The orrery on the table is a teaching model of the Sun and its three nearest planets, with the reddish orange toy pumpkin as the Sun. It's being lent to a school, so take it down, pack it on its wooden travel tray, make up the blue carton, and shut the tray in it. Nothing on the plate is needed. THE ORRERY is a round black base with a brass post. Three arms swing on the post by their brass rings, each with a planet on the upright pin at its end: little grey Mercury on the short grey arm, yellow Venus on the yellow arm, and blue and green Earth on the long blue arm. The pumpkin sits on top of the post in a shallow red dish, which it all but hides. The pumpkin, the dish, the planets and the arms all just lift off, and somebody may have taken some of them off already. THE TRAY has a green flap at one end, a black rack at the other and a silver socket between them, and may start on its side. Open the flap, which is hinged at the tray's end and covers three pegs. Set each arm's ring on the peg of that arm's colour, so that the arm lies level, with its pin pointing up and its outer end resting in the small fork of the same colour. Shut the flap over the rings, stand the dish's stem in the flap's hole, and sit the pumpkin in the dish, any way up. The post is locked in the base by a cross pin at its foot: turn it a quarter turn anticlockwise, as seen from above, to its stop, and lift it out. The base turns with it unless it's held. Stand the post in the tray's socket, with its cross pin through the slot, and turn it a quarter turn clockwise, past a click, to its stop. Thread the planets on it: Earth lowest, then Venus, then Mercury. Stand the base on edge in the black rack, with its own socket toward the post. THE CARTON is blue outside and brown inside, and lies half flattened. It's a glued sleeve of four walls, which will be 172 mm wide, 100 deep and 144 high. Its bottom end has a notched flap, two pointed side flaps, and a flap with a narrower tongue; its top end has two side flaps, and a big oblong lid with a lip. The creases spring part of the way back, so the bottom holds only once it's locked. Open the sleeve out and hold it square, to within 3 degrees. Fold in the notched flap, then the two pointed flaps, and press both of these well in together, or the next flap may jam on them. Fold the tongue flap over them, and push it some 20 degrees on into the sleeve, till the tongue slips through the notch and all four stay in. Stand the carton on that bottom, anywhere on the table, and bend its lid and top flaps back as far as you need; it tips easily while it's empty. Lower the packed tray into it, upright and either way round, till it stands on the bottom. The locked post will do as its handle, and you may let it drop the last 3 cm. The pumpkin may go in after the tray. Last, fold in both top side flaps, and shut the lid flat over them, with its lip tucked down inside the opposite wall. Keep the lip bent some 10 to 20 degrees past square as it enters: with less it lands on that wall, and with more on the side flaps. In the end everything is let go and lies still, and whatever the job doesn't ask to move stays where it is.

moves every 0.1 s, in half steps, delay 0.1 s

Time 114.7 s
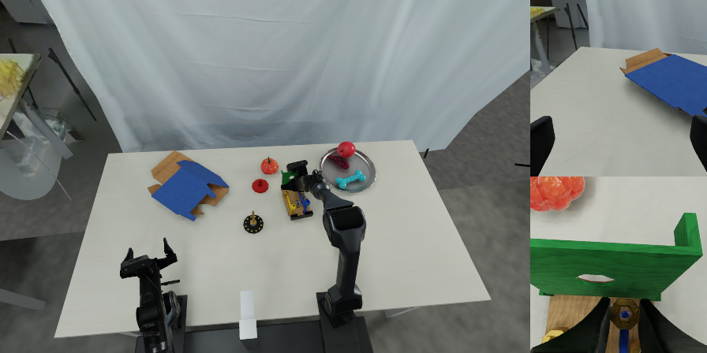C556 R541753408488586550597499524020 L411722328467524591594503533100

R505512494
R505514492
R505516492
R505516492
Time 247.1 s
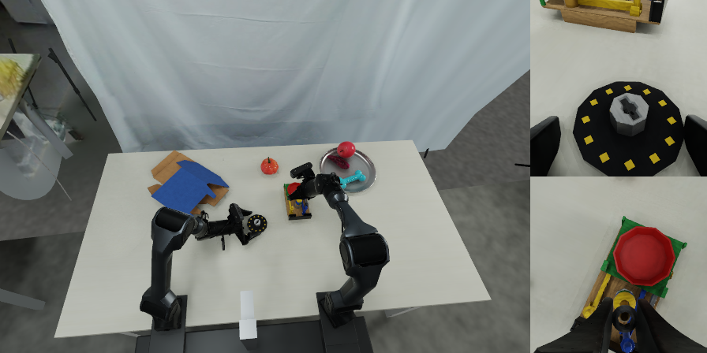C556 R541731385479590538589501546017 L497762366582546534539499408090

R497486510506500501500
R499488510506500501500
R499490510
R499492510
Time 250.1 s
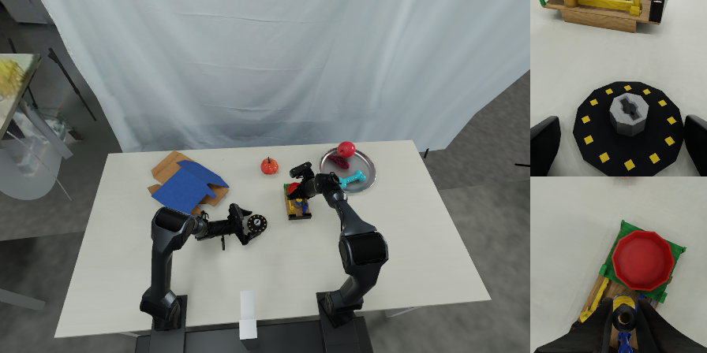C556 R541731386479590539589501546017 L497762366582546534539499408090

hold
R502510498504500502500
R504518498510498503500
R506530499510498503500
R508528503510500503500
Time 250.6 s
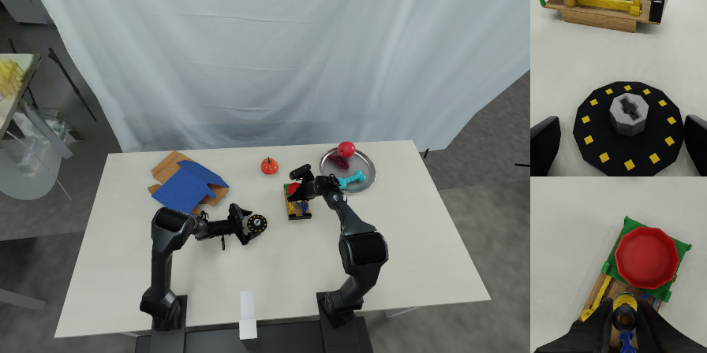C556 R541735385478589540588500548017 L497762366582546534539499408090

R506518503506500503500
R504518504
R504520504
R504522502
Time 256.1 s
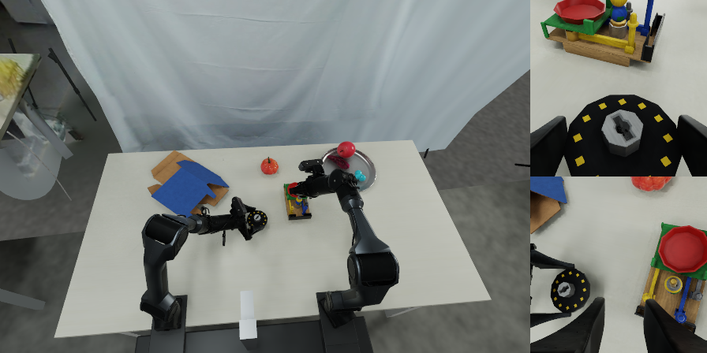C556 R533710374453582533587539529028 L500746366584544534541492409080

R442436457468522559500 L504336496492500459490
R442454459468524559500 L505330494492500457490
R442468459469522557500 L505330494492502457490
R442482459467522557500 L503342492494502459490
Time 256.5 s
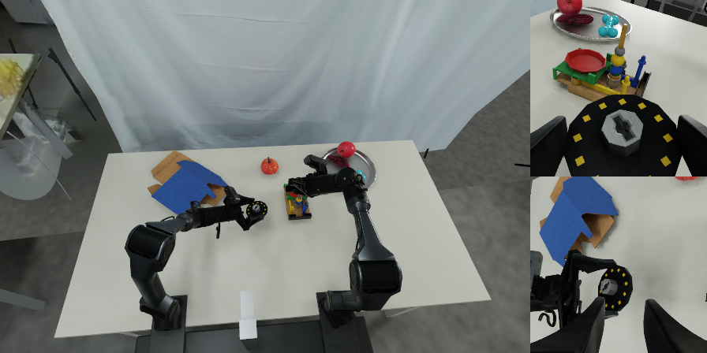C556 R524700368434569529574567510028 L500725367589530534541476412080

R441490460467522557500 L503354490495502463490
R447494465471522554500 L503384488497504470490
R453496470476520548500 L501404488500504476490
R464498481483516537500 L501432490503504484490
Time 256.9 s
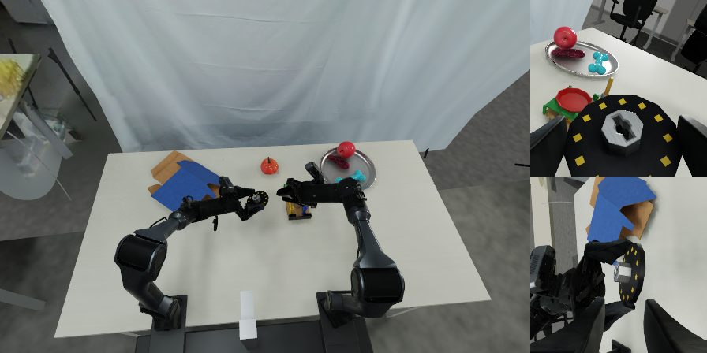C556 R516698362420552528552585490028 L500711367592519534538465414080

R471500485485512527500 L501446490505504488490
R483500492492506517500 L503456490507504493490
R488502495495504510500 L503458490509504493490
R492504497497502506500 L503458490509504493490
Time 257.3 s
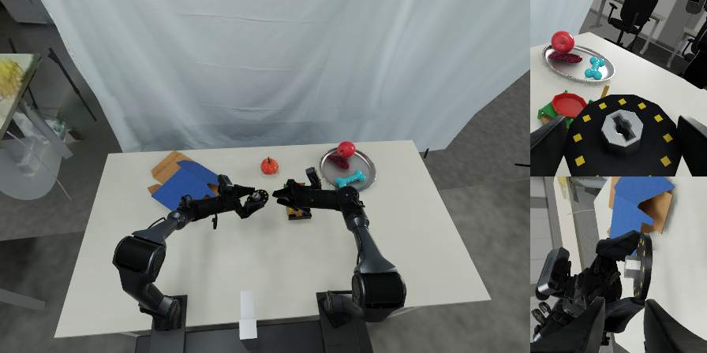C556 R513697360416545530542589483028 L500709367592518533538464415080

R492504497 L503458490509504493490
R492504497 L503464492509504493490
R492504497 L501478494505502494490
R496504498 L500490498
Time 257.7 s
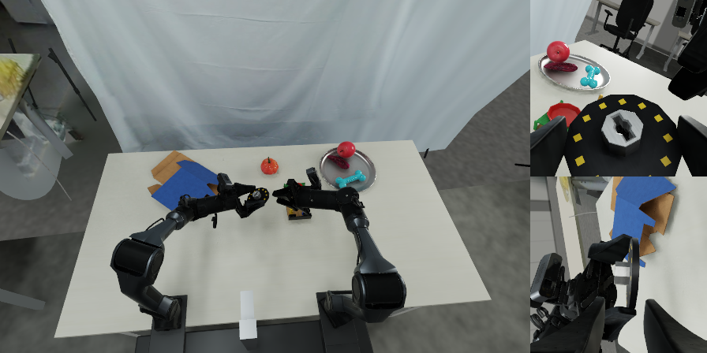C556 R513697360416545531541590482028 L500704366594514532535466413080

R496504498
hold
hold
hold
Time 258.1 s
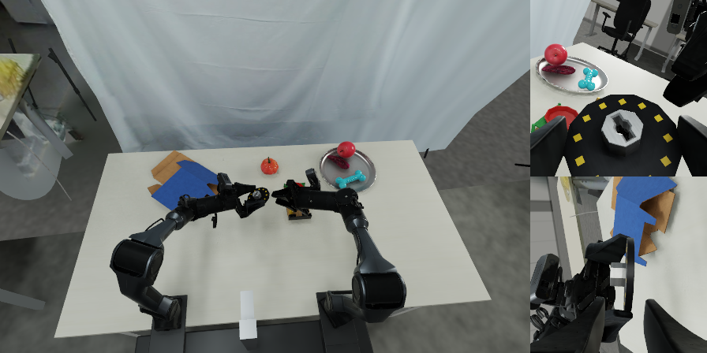C556 R513697360416544531540590482028 L500704366594514532535466413080

hold
R486512505
R475522508
R469526511
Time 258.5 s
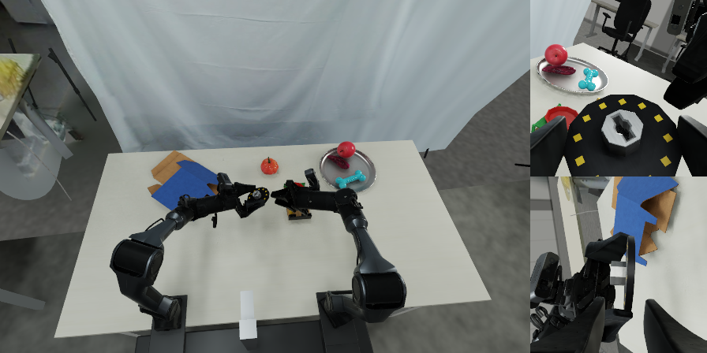C556 R511698360415544530540590483028 L500704366594513532535466413080

R473526514
R477524514498502498500
R479520510
R485516509
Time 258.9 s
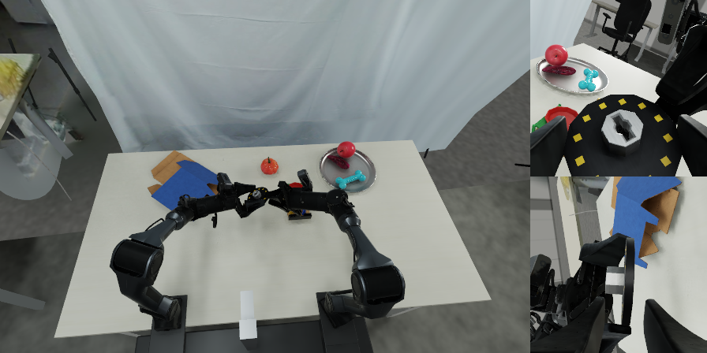C556 R506701362416544531541590483028 L500704366594513533535466413080

R485514509
R485514509
R485514509
R487512509
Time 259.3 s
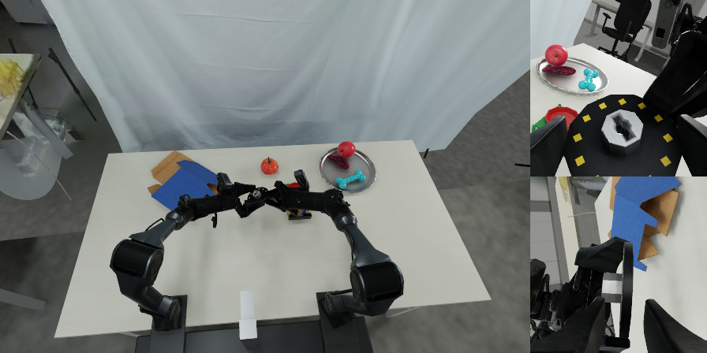C556 R504703363416545531541590483028 L500704366594513533535466413080

R491508507
R495506506
R498504504
R500504504
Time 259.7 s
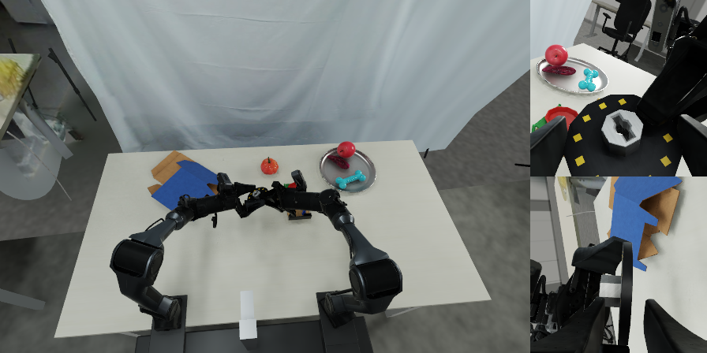C556 R503704363416545531541589483028 L500704366594513533535466413080

R500502504500500500472
R500504504500500500472
R500502502500500500486
R500502502500500500495
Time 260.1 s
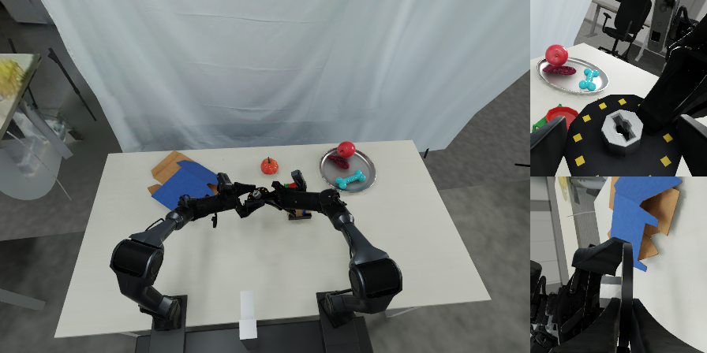C556 R503704363416544531541590482007 L500704366594514533535466413080

R500502502500500500495
R500502502500500500495
hold
hold
hold
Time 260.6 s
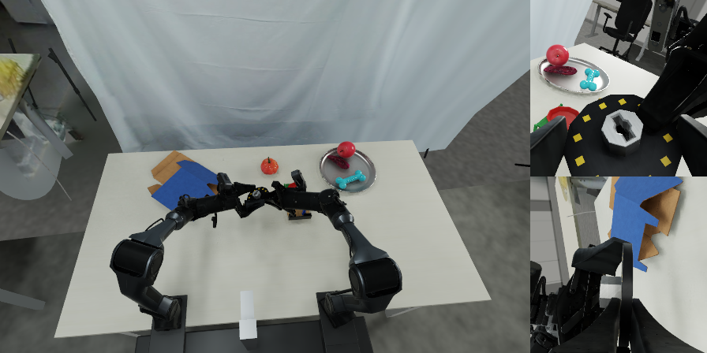C556 R502704363416544531541590482007 L500704367593514533536466413080

hold
L500500498500500500518
L500500498500500500518
L465496489500500502513
R500494496 L432498478
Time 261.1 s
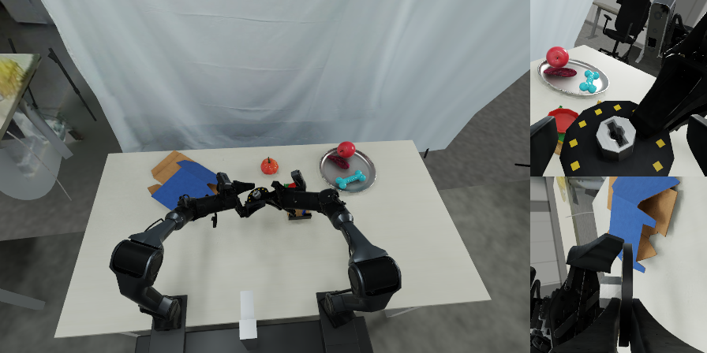C556 R503705364416545531541589482007 L499702366593512534536466413096

R500492496 L404494493507486509500
R500492496 L394496512513474513500
R524508500485514493495 L396492543521460516500
R550524507469528485495 L398492563524450518500
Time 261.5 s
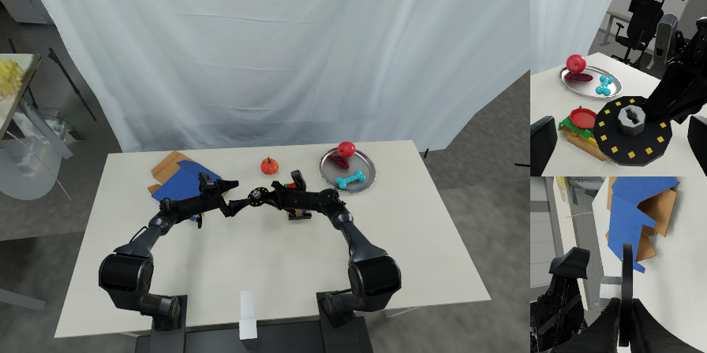C556 R503705363417546531542589481007 L483698368589511545546471416096

R569538512456542480495 L397494575526442522500
R577542519454548478495 L390494578526438522500
R578540521454548478495 L381498571522436524500
R576536521454548478495 L372502563518436526500
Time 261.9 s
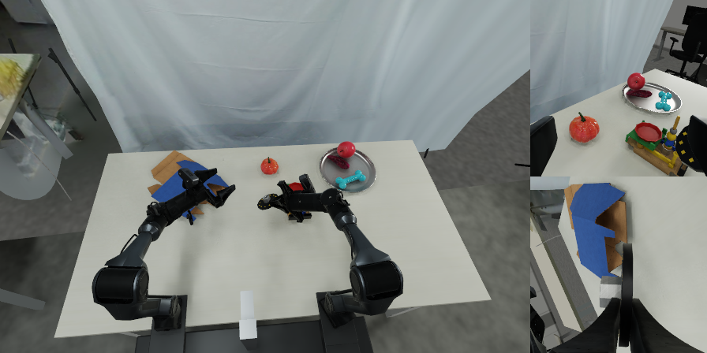C556 R513713364430564532544574449007 L467694379569509572572489432096

R578536523454548478495 L363508548509436529500
R576540521452548478495 L358512537505436531500
R577544517450548477495 L355518523497436530500
R577546515450548477495 L354522515493438530500
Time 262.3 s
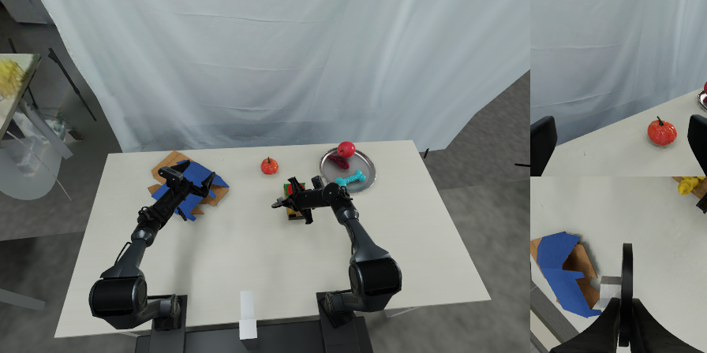C556 R525719367448580529537552423007 L446692386540510591592503460096

R579546513450548477495 L356532497487440529500
R579544515452548478495 L357540485482442526500
R575548515452544478495 L362548467467442529500
R571552515454542478495 L365554458457442530500
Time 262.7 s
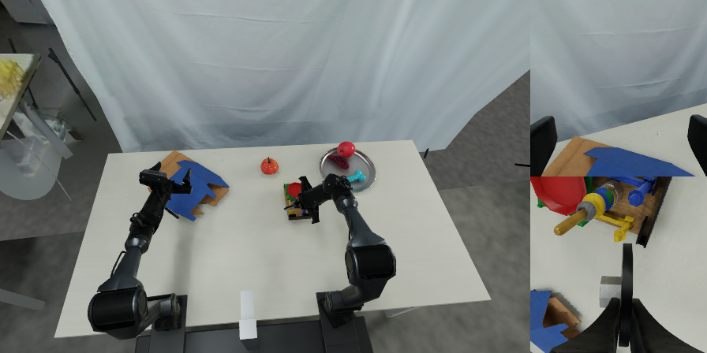C556 R536727369464592516520525405007 L423695385506519598599514491096

R547556512463528483495 L377564439449448526500
R527556513475518488495 L386568427448456517500
R511536509487508493495 L408572413453466508500
R505516507494504495495 L423578403458474502500
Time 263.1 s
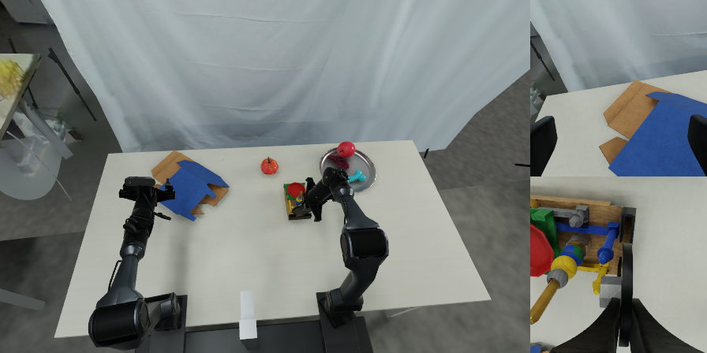C556 R542736370472596504510507401007 L405703374478541588596524513096

R503504506 L460586394457486492500
R503500506 L490594387453496486500
R501500506 L534588391454514478500
R501500506 L564580393456526472500
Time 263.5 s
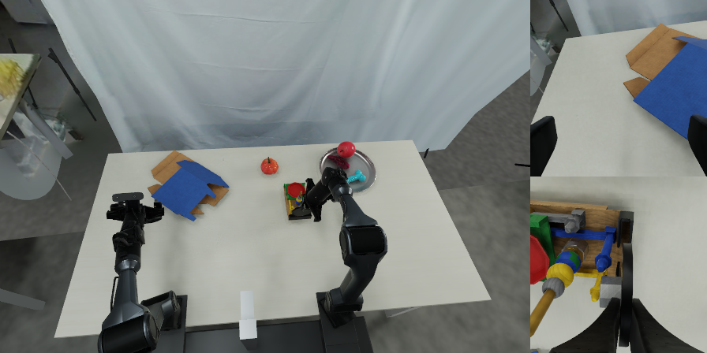C556 R542736371473596504510507401007 L400714357475560576597519516096

R502500504 L588560416467536469500
L599544433475540470500
L583530451484534476500
L564524464488528483500
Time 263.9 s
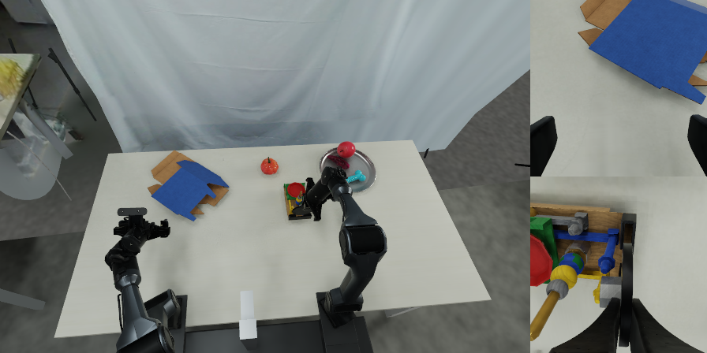C556 R542736371474596504509507401007 L412720346498571571600504499096

L538520475491518491500
L522516484492512495500
L513516489492508499500
L509516491492506499500
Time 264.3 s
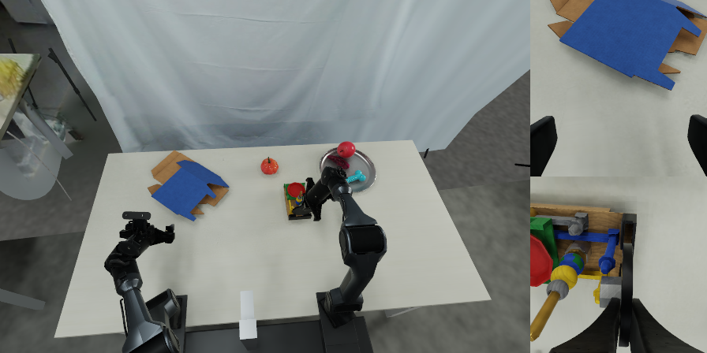C556 R542736371474596504509507401007 L416720344504571570600500494096

L509514491492506499500
L507514491492506499500
L507514493494506499500
L505512494496504500500
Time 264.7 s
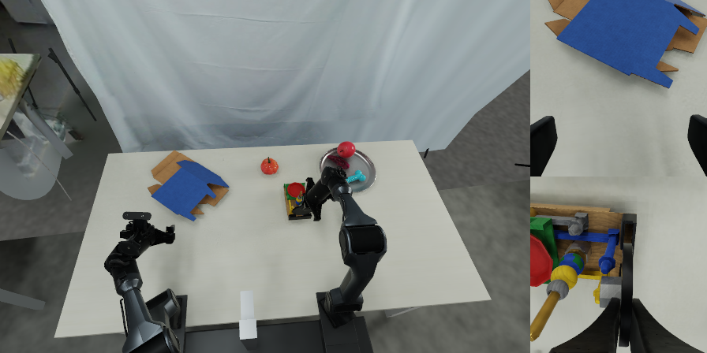C556 R542736371474596504509507401007 L417721343506572569600500492096

L502508496
hold
hold
hold
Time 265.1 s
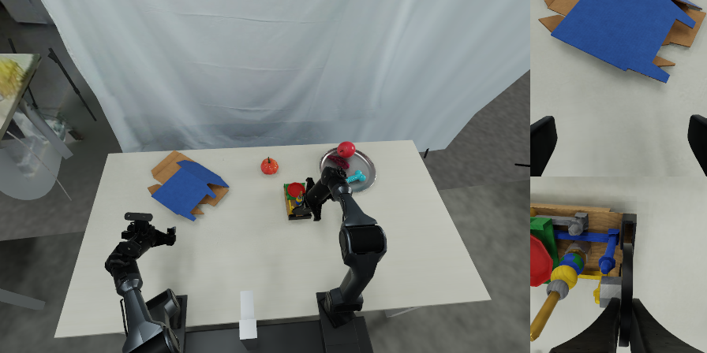C556 R542736371474596504509507401007 L417722343506573568600500491096

hold
R498506500496500500495
R498512500492500499495
R496516502490500499495
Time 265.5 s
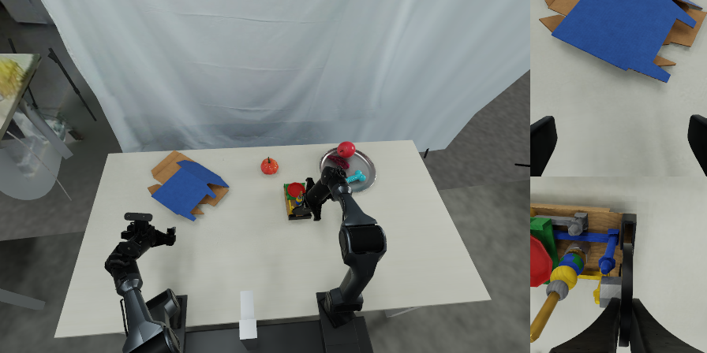C556 R542737372474596503509505401007 L417722343506573568600500491096

R496518502490500499495
R496512502
R498506500
hold
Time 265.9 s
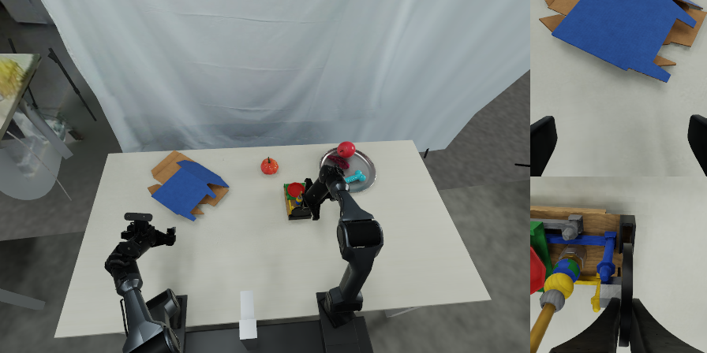C556 R541739372474597499509501400007 L417722343506573568600500491096

hold
R500502496
R501502494
R501502494
R501504494
R501502494
R501506494
R500508496
R500510496
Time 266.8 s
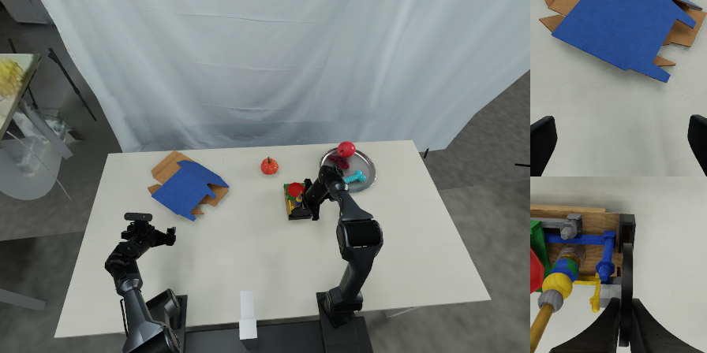C556 R541740372474597499509501400007 L417722343506573568600500491096

R500510498
R498510498
R498508498
R500508498
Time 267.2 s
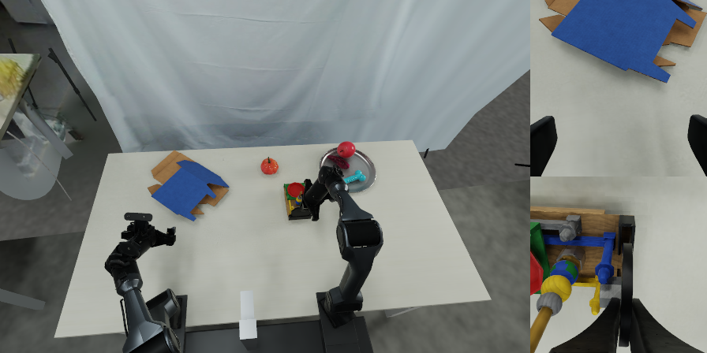C556 R541740372474597499509501400007 L417722343506573568600500491096

R500506498
R500506498
R498506498
R498504498
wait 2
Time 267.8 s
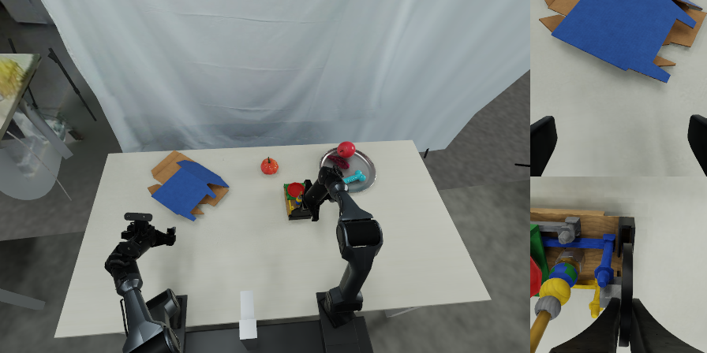C556 R542741372474597499509501400007 L417722343506573568600500491096

hold
R500506498
R498512498
R498512498
R498514498
R498516498
R498512500
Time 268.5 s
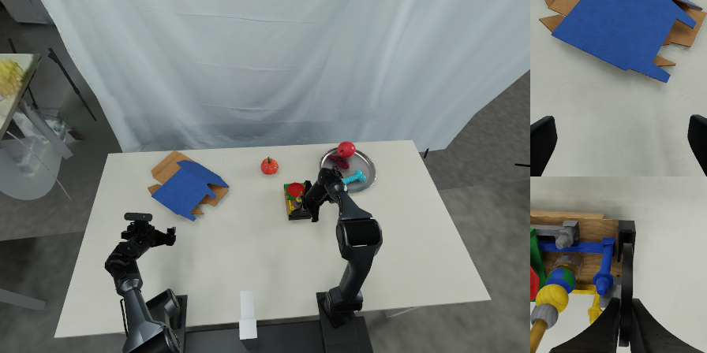C556 R542743372475597499508501400007 L417722343506573568600500491096

R496508498
R496502498
R496502498502498502514
R496502498502498502513
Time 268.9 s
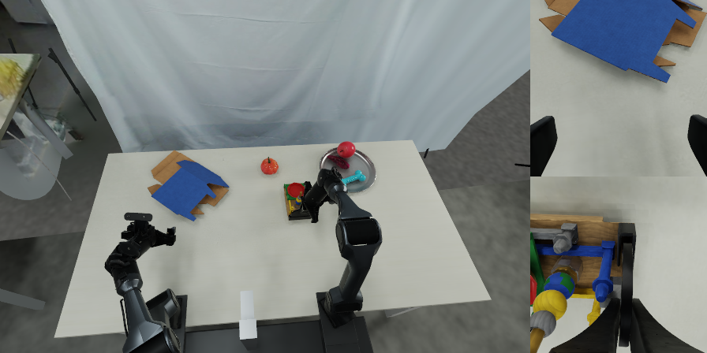C556 R542744372475597499508501400009 L417722343506573568600500491096

R496500500502498502509
R498496504
R497496506
R499496506
